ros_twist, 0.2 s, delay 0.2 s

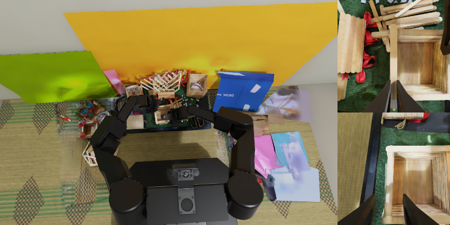R 436 35 78, 7 50 -86, 99 10 14, 37. L 524 100 100, 16 -48 -86, -99 -9 -13, 8. Camera 58 57 1240, 35 -2 -94, -6 -100 0

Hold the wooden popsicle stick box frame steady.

right_twist: {linear: {x: 0.006, y: 0.001, z: -0.024}, angular: {x: 0.00, y: 0.00, z: 0.00}}
right_gripper: {position: 0.038}
left_twist: {linear: {x: 0.000, y: -0.002, z: -0.015}, angular: {x: 0.00, y: 0.00, z: 0.00}}
left_gripper: {position: 0.006}
